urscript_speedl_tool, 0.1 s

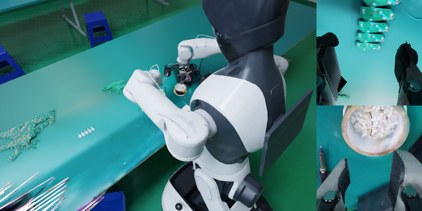R 159 893 986, 0 100 0, -1 0 100, 40. L -83 942 808, -20 98 7, -32 1 -95, 52. Camera 999, 0 76 65, 100 0 0

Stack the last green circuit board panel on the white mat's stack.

speedl(in_tool([0.000, 0.000, 0.000, 0.00, 0.00, 0.00]), a=5) # right
rq_move(169) # right
speedl(in_tool([-0.044, 0.008, 0.013, 0.00, -0.07, 0.26]), a=5) # left
rq_move(142) # left
